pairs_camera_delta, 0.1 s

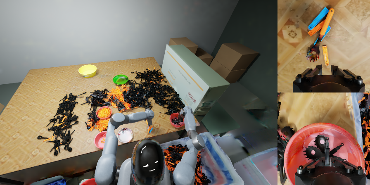R 481 352 1429, -5 55 83, 9 83 -55, 12. L 99 328 1396, 0 38 93, -99 15 -7, 23. Camera 1310, 3 -70 -71

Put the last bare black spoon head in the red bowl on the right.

R: rotation rx=+0.1 ry=+0.0 rz=+0.0 grip=-12 | L: position x=+0 y=+2 z=+1 rotation rx=+0.0 ry=-0.1 rz=+0.0 grip=+1
